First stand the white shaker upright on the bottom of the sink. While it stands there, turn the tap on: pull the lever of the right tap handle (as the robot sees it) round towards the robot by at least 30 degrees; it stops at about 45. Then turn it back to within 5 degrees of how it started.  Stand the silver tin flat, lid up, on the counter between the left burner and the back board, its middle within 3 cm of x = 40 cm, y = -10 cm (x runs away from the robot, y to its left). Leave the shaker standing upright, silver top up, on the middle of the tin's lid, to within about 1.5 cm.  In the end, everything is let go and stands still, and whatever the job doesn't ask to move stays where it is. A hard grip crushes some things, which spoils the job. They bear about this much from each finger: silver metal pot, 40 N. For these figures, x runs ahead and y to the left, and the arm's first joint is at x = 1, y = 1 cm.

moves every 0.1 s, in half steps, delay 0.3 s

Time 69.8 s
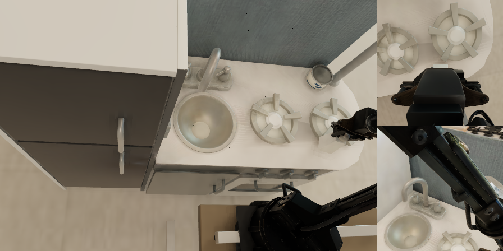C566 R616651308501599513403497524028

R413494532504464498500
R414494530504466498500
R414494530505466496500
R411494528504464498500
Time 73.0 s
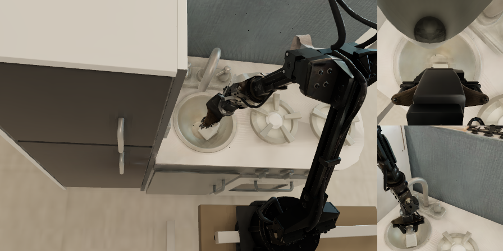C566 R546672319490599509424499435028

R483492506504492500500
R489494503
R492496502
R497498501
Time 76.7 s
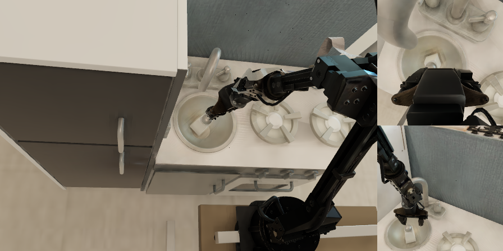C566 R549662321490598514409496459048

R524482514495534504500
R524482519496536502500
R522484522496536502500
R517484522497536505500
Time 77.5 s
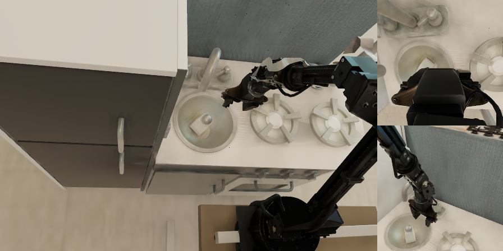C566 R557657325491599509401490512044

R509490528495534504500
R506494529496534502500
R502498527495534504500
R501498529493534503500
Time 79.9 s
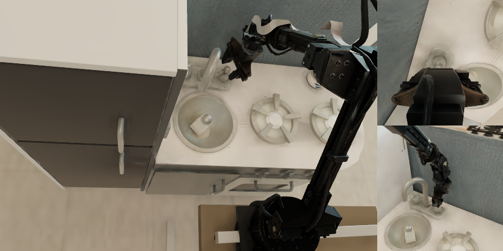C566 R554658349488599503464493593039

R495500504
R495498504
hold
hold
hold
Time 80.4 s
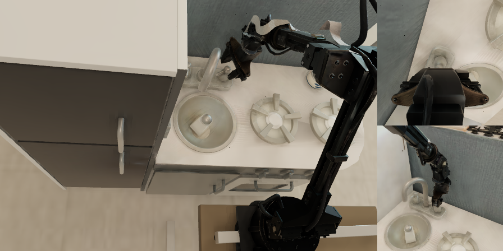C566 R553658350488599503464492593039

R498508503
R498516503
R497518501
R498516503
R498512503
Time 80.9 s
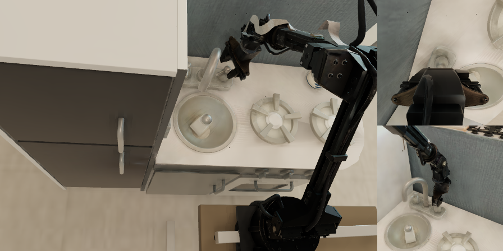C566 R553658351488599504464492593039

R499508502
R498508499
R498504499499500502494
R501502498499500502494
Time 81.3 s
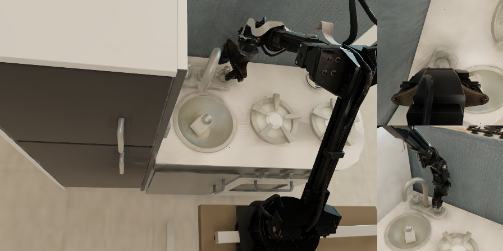C566 R553661351488599504464492593039

R501500498500500500488
R501500498498500499488
R503500499500500500488
R500500500499500502488
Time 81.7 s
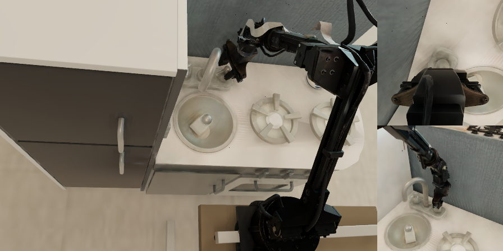C566 R553662351489599504464492593032

R500500500500500500489
R499500502500500500490
R500502500500500500494
R499500502500500500494
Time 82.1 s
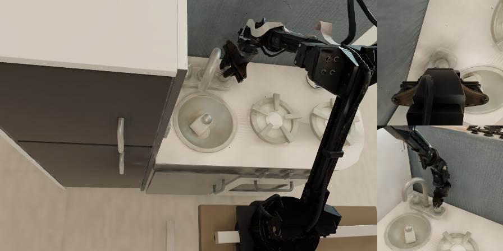C566 R553662351488599503464493593018

R503500502500484500494
R506500501500468500504
R507500500500466500500
R504500500500468500500
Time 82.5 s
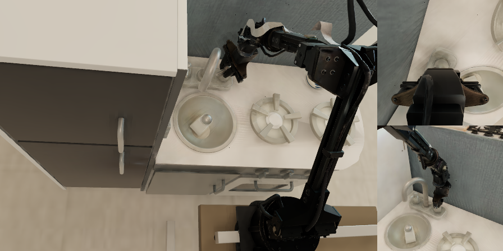C566 R553662351488599503462493592018

R504500500499466502500
R504500500499466502500
R503500499499466502500
R500500500499466502500
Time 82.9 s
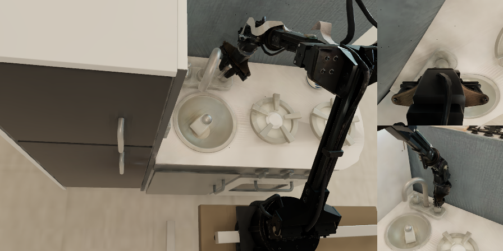C566 R553662350489599500438493578018

R500500500497466501500
R502500501497468501500
R503500499500482500500
hold
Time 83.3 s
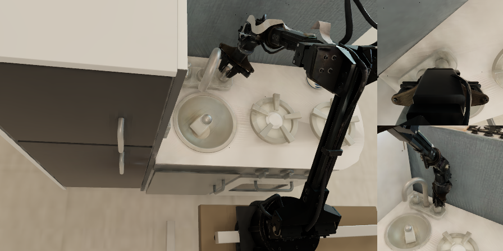C566 R553662350488599496420493559018

hold
R504500500
hold
hold
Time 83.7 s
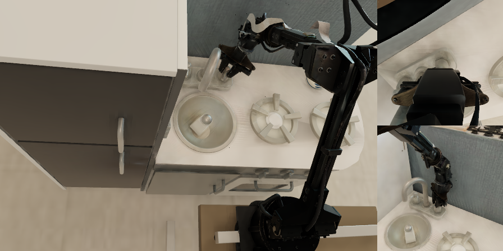C566 R553662350488599495414493550018

R502500501500516500500
R500500500500532500500
R499500502500538500500
R498498503502538501500
R496498502502538501500
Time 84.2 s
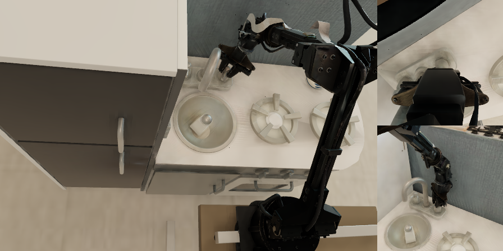C566 R553662350488599495416493554018

R495498504503538499500
R496500502503540499500
R495498501504538500500
R496498502502536501500
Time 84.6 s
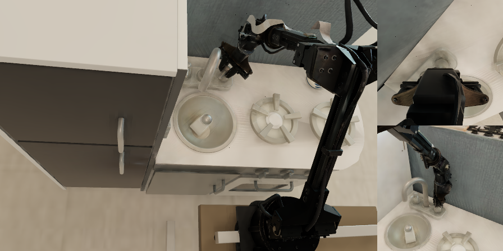C566 R553662350488599497435494575017

R499498506503538499500
R499500502503522499517
R499500502503504499517
R498500499500500500510
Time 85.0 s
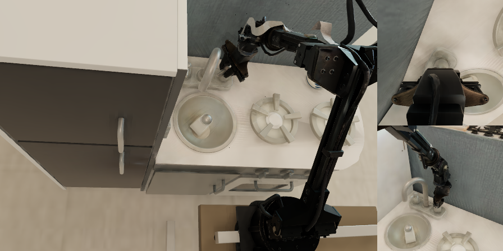C566 R553662351488599501460494591017

hold
R497502493
R498500496
hold
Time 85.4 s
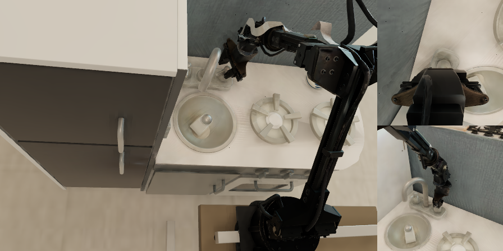C566 R553662352488599504465492593033

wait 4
R513472498
R524444498
R549446499505494496500
R570462495508486491500
R558482493504492493500
R561494495505492491495
R573500495507482488495
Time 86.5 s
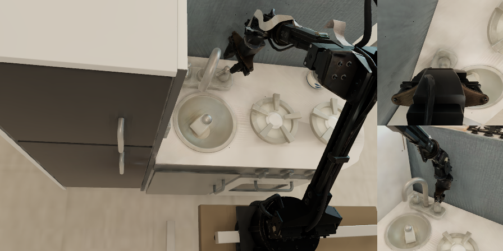C566 R556654352489599506460491591033

R571500494508486491495
R576502494508488491495
R580502494508482486495
R571500494507486488495
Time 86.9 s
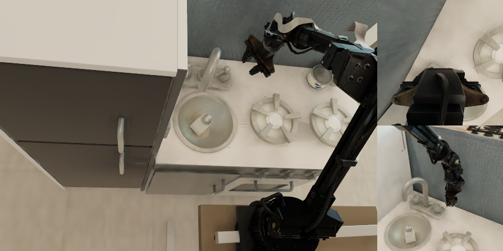C566 R567654350494600508449490585029

R573502490506486490495
R581502493509480489495
R575502491508488491495
R574504488506490490495
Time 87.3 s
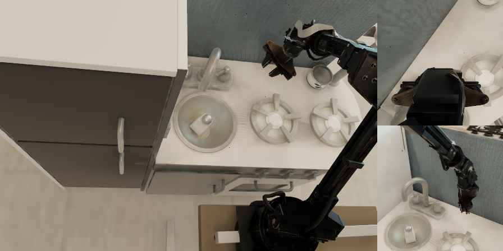C566 R580654350500599514437490577022

R578504491507482488495
R571504491506486490500
R573506490508490491495
R580506492509484489500
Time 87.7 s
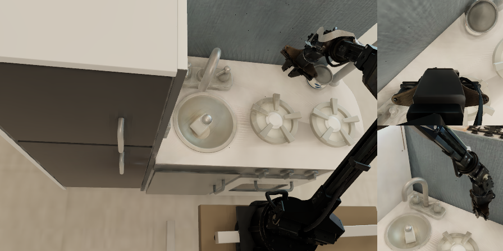C566 R593654350506598521424491565015

R572506492508488491500
R576506494508488491500
R582506495510484487500
R570508495510490492500
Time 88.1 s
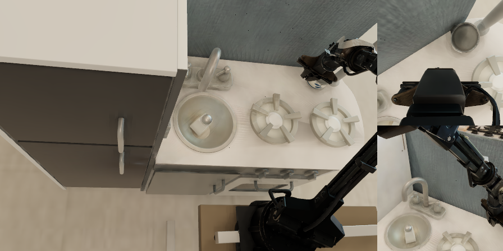C566 R606656348509596526415494552008

R569516494510490492495
R567520498509486489495
R563522496505492491500
R540512496
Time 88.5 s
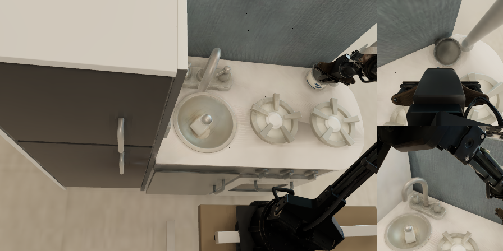C566 R618657348511593534408497538005

R532514498504498498500
R530516501506494494500
R533518499505496496500
R530516497504498498500
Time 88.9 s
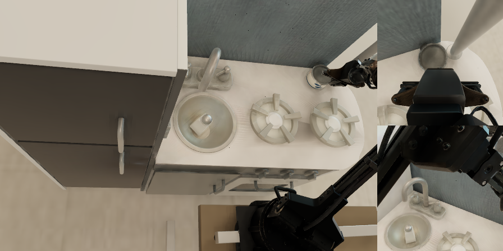C566 R627660349513592538405501530000

R525512496504500498500
R523510497502498497500
R522508499
R523508500504500498500
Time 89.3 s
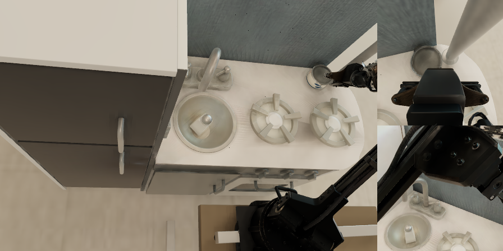C566 R631663349513590542403502525000

R522510499504498498500
R518506497
R514502497
R508500498
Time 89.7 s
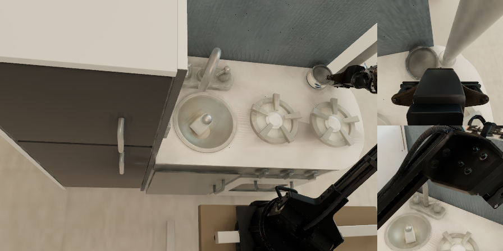C566 R633665350513589543402503522000

R510498499
R509500496
R509498496
R508500498
R505500499
hold
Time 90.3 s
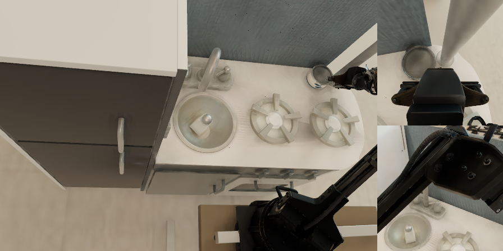C566 R634666350513589544402504522000

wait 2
R498504503
R496510507
R497510510
R493510512500502500500
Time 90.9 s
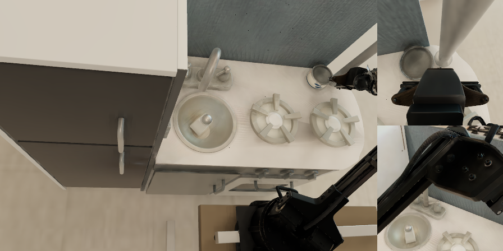C566 R635666350513589544403504522000

R490510513
R490510513
R495508513
R493508519
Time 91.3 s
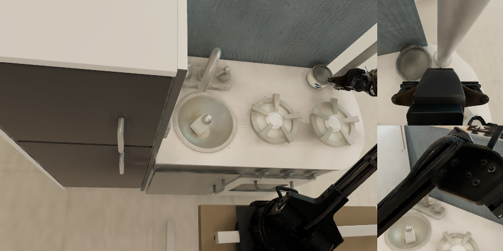C566 R635668350514589544403504524000

R491506515
R482502510
R480500507
R476500505
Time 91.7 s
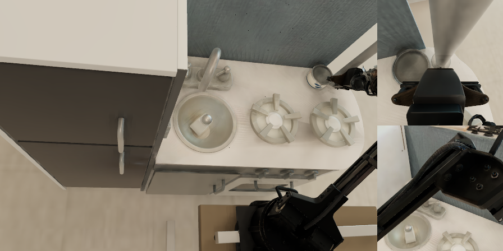C566 R636669352515588544404504526000

R476498505
R474502501
R475496504
R475496504
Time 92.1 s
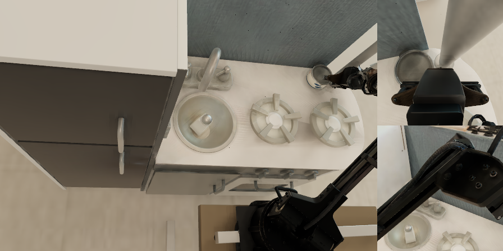C566 R635670353515588544403504526000

R474496505
R484496507499490497500
R498496508499484495500
R503498507499482495500
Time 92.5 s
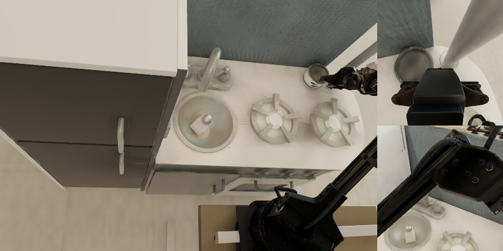C566 R632670352516589543403505525000

R509496508500482493500
R503498507501490498500
R499500509499488497500
R497502512499478495500
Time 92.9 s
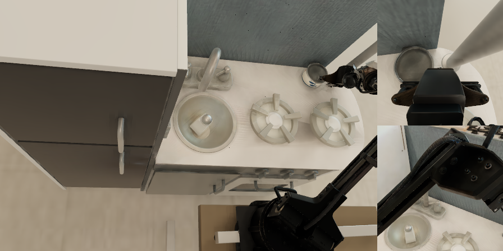C566 R632670354516588545402510515000

R497500512499476495500
R498500508498488499500
R496502502
R495500501
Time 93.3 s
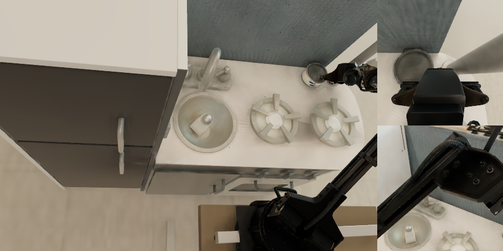C566 R632669356514587547401514503000

R496500500
R496500500
hold
R495500501
R497500501
hold
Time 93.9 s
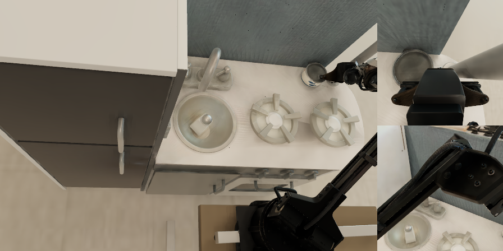C566 R632670356512587547401514500000

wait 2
R493500503501500498500
R488500504504498498500
R486498503505496496500
R483500501
R487498502502498497500
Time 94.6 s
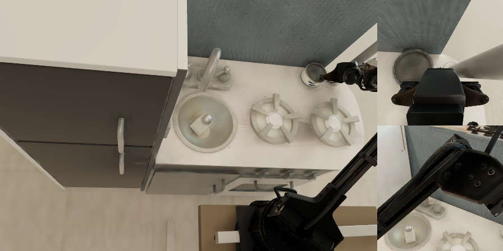C566 R632670356512587547401514500000

R484498504503496495500
R480498502505496496500
R477498503505496496500
R478498501505496496500
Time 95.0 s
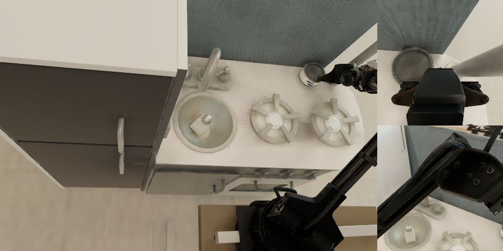C566 R631670356513586549401516499000

R480496502502492497500
R480498502501488498500
R481498505502486497500
R481498505499490497500
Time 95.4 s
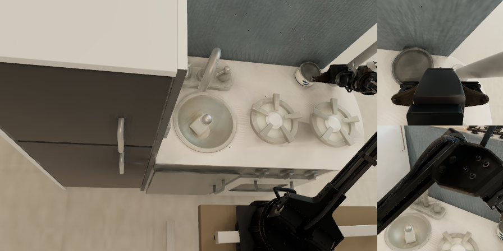C566 R628670357513584553402518496000

R478500506497486501500
R478498510497482501500
R480498509497482501500
R482498510497484501500
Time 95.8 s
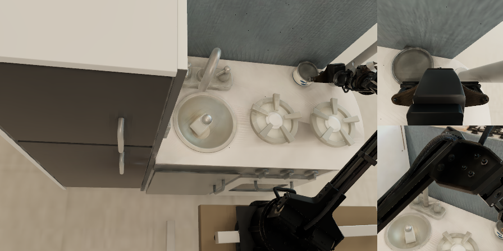C566 R626670357511583555403520489000

R485496514498486499500
R484496511498488499500
R483500509497490501500
R480500509496490502500
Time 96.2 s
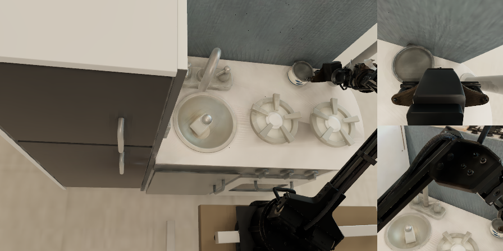C566 R623670358504584554405519477000

R479502508493490503500
R480502509495490501500
R480502509497490501500
R481502505496494502500
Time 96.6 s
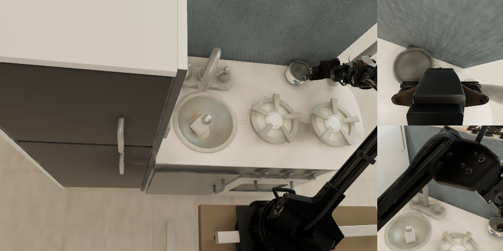C566 R620669359500586552406517471000

R480502502493496503500
R480502502495496501500
R479500504495496501500
R478500501493496503500
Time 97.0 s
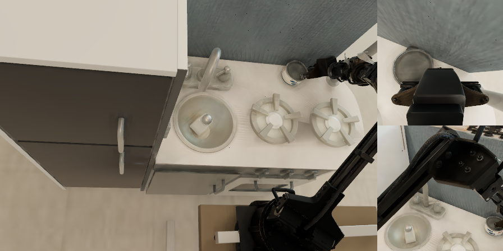C566 R617669360496587549407515466000

R479496504495496501500
R479496504495498501500
R484498504
R483498501497498501500
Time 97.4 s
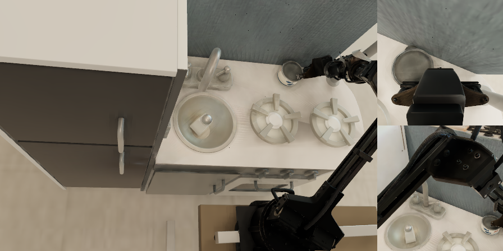C566 R614670359493589545407511465000

R482498499496500500500
R479498499496498500500
R478496498495500501500
R477500496495500501500
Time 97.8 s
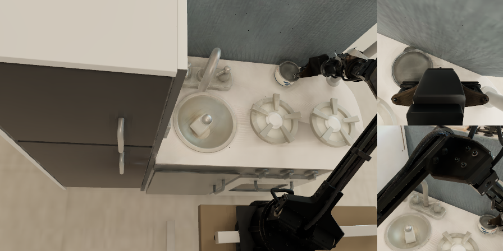C566 R612670359493590542407509465000

R478498494495500501500
R478500494495500501500
R479498497495498501500
R480498495495500501500
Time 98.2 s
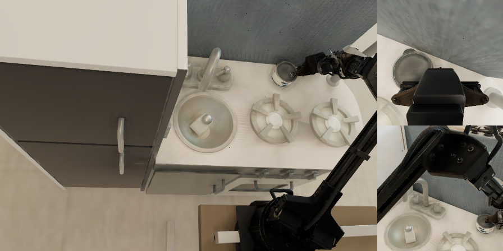C566 R609670359493592540406507466000

R480498495495500501500
R477500496495500501500
R477500496495500501500
R478498494493500503500
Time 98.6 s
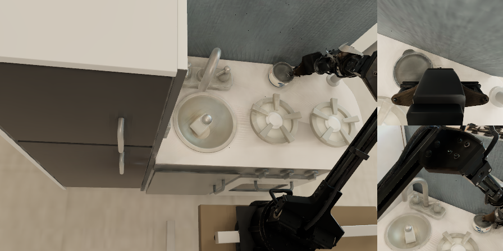C566 R607670358492593537406505468000

R478498494493500503500
R478500494493500500500
R478500494
R478498494496500500500
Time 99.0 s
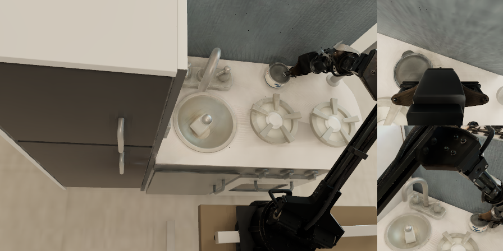C566 R604670357491594534405502469000

R478498494496502500500
R480498495497502498500
R480500495
R480498495497502498500
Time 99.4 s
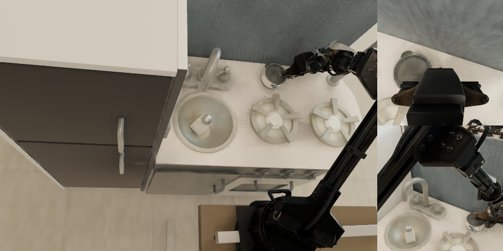C566 R601670356491595530404500471000

R486498496
R491498499
R496498500
R497500498
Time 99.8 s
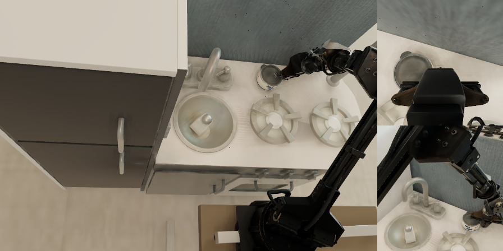C566 R598670355491596527404499474000

R496498500
R496498500
hold
hold
